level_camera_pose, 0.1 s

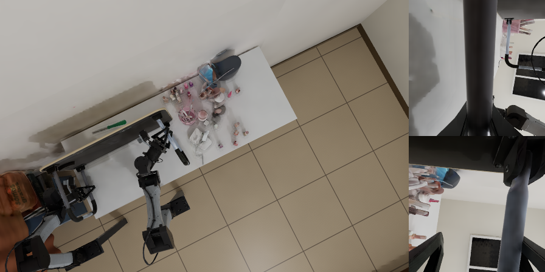R -149 1189 125, 53 5 85, -7 -99 10, 71. L -566 1427 -139, 80 33 49, 28 -94 17, 15. Camera 1466, 1 100 9, 100 -1 0
R463797281553505585493401510071 L359857215580533549528406517015

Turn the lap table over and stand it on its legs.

R467791277570511571505401511072 L359856216580533550528406517000
